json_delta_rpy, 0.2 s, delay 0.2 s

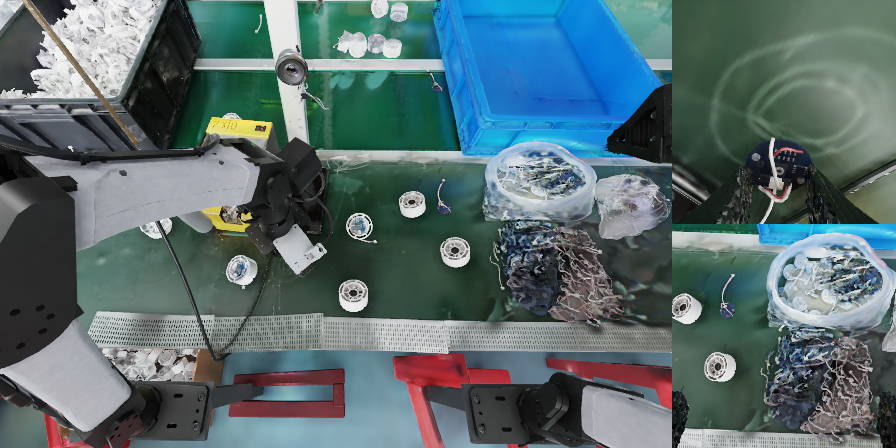R 277 -348 319, 48 2 -88, 2 -100 -1, 94. L 287 108 13, 1 1 -100, -67 74 0, 29. Camera 52 -2 565, 45 1 -89, 1 -100 -1

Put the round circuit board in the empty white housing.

{"left": {"position": {"x": -10.2, "y": -10.5, "z": 29.6}, "rotation": {"roll": 0.5, "pitch": 0.6, "yaw": 0.6}, "grip": 0.25}}
